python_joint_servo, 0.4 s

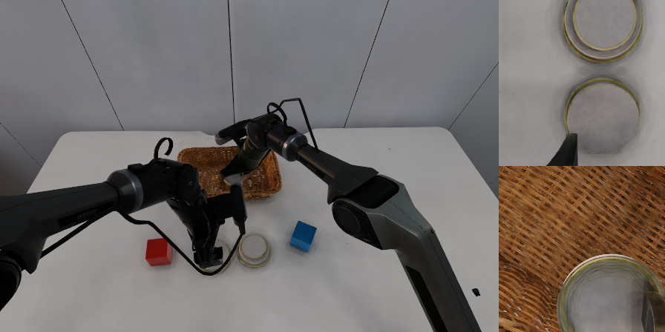R joints 34 145 -129 -2 57 -3, 493 12 87, 28 22 -93, 58 -81 -2, 3. L joints -35 103 -64 -13 49 56, 267 77 129, -2 -20 -98, -99 -13 4, 87. Camera 5 16 688, 64 -3 -77, -5 -100 0
right.servo_j([0.589, 2.530, -2.249, -0.027, 0.990, -0.057])
right.gripper.move(0.003)
left.servo_j([-0.610, 1.799, -1.115, -0.223, 0.850, 0.979])
left.gripper.move(0.087)

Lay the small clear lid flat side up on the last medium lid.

right.servo_j([0.574, 2.222, -1.962, 0.297, 0.982, -0.083])
right.gripper.move(0.000)
left.servo_j([-0.517, 1.574, -1.039, -0.592, 0.921, 1.128])
left.gripper.move(0.081)
